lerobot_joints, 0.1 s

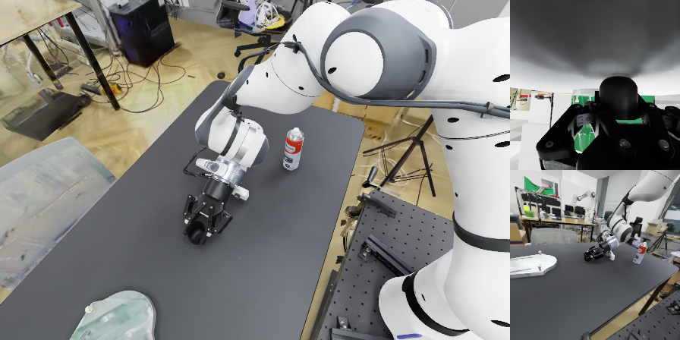R joints -26 46 15 -112 59 117 -153, 541 98 32, 1 89 -46, -100 0 -1, 51. Camera 247 281 722, 30 -53 -79, -87 -50 0
{"j1.pos": -25.6, "j2.pos": 46.4, "j3.pos": 14.7, "j4.pos": -111.7, "j5.pos": 59.4, "j6.pos": 117.2, "j7.pos": -153.0, "grip.pos": 59}

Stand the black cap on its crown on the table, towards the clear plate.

{"j1.pos": -25.7, "j2.pos": 46.5, "j3.pos": 14.8, "j4.pos": -111.5, "j5.pos": 59.3, "j6.pos": 117.2, "j7.pos": -153.0, "grip.pos": 13}
